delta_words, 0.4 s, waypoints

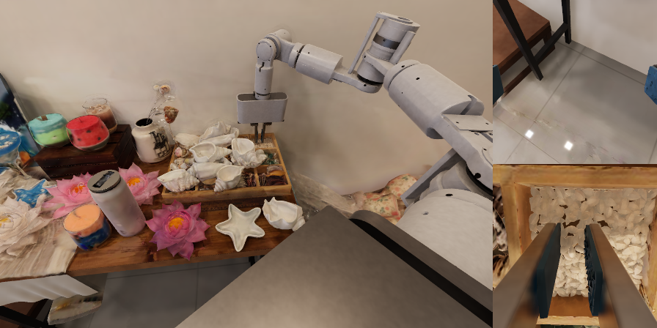R 49 468 669, -1 99 12, 100 0 10, 14. L -637 774 102, -45 67 58, 79 0 61, 94. Base. Head -38 42. Camera 510, 0 67 75, 100 0 0

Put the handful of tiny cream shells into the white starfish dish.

R up 33 near 3 tipaway 0 close 4 L right 0 B500500500 E500500
